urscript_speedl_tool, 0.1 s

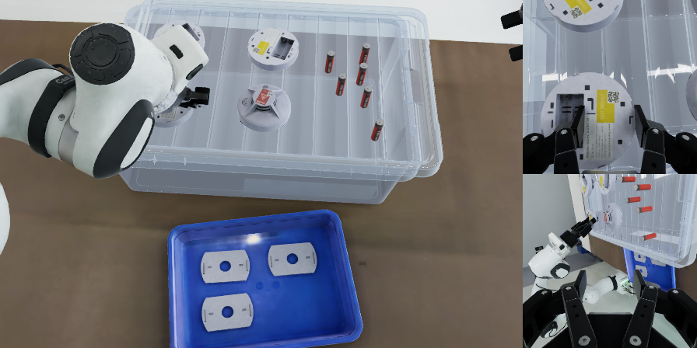R 336 494 495, -86 51 3, 50 85 -13, 60. L -152 689 544, 6 87 49, 99 0 -12, 54. Camera 910, -1 87 50, 100 1 0

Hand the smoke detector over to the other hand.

speedl(in_tool([-0.007, -0.010, 0.039, 0.08, -0.05, 0.24]), a=5) # right
rq_move(52) # right
speedl(in_tool([0.020, 0.001, -0.034, 0.00, 0.00, 0.00]), a=5) # left
rq_move(215) # left
